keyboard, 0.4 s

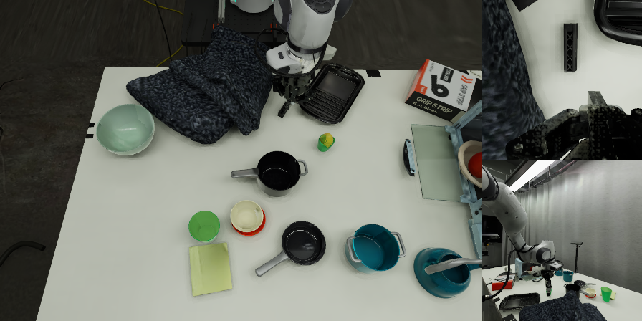R 149 745 566, -4 100 -1, 85 3 -52, 0. Camera 840, 1 89 45, 100 -1 0

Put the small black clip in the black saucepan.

> d6 f27 w37 i3 j2 z31
